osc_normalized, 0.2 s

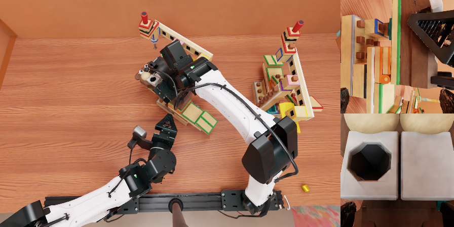R 396 43 156, 29 36 -88, 78 -63 0, 75. L 253 42 151, 92 -22 -31, 27 -20 94, 90. Camera 60 34 796, 34 -1 -94, -3 -100 0

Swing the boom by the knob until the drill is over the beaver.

[-0.007, -0.005, 0.052, -0.024, -0.025, -0.003, -0.56, 0.000, 0.000, 0.000, 0.000, 0.000, 0.000, -0.88]
